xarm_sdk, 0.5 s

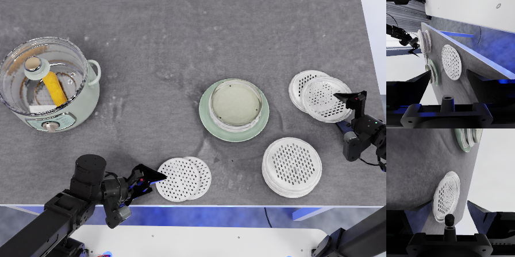R 394 -388 46, 75 43 -50, 44 23 87, 86. L 183 113 51, 25 -81 -53, -18 50 -85, 87. Camera -1 -3 884, 37 2 -93, 0 -100 -2
right.set_servo_cartesian([394.3, -388.5, 45.5, 120.0, -1.0, 119.4])
right.set_gripper_position(836)
left.set_servo_cartesian([183.0, 113.0, 51.0, -122.2, -1.2, -162.4])
left.set_gripper_position(846)

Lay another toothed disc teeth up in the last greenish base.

right.set_servo_cartesian([394.2, -388.4, 45.5, 120.0, -1.0, 119.4])
right.set_gripper_position(850)
left.set_servo_cartesian([185.5, 111.4, 49.9, -120.5, 0.2, -162.7])
left.set_gripper_position(850)
